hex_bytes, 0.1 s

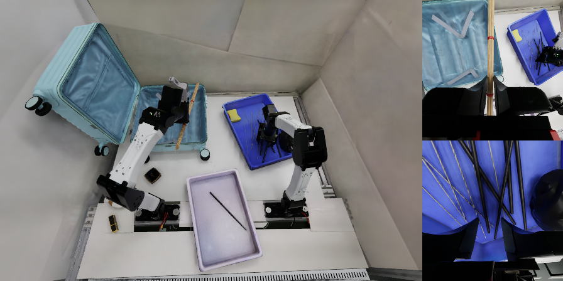R 304 917 537, 6 98 20, 96 0 -28, 56. L -110 640 513, 20 63 75, 98 -10 -18, 14. Camera 946, 0 86 52, 100 0 0

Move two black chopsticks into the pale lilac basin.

7FF7FD813807807801697800800800800800800FFF
